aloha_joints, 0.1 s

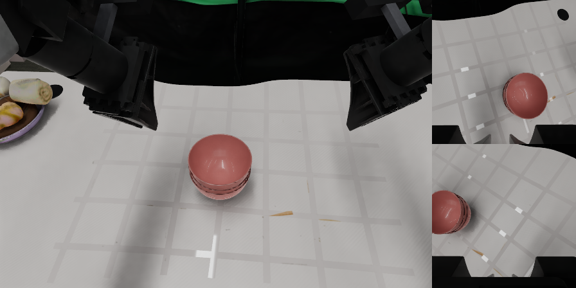R joints 2 107 106 -67 -22 -21, 392 -190 185, 33 38 -86, 49 -85 -19, 24. L joints -10 100 100 -59 17 6, 382 137 206, 43 -37 -82, -40 -90 20, 24. Camera 65 20 535, 64 2 -77, -1 -100 -4
[-0.179, 1.749, 1.745, -1.030, 0.292, 0.103, 0.33, 0.027, 1.871, 1.845, -1.168, -0.383, -0.372, 0.32]

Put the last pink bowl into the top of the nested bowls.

[-0.173, 1.736, 1.752, -1.031, 0.299, 0.109, 0.33, 0.027, 1.871, 1.845, -1.168, -0.383, -0.372, 0.32]
